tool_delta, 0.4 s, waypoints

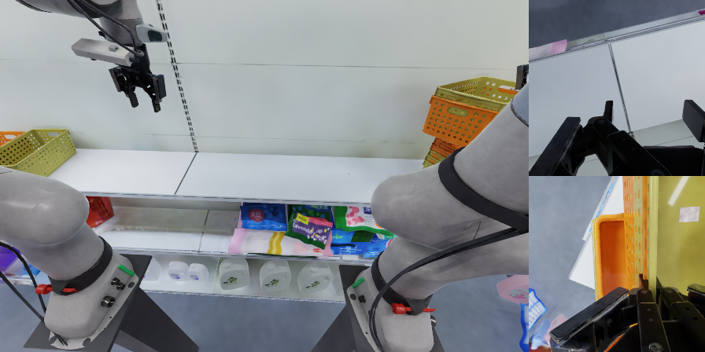R 689 254 565, -10 99 9, -47 -12 87, 6. L -344 283 605, -9 100 -1, -96 -9 26, 70. Camera 622, 0 68 74, 100 0 0

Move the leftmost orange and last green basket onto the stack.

R495494481497498501495 L500500500500500500501
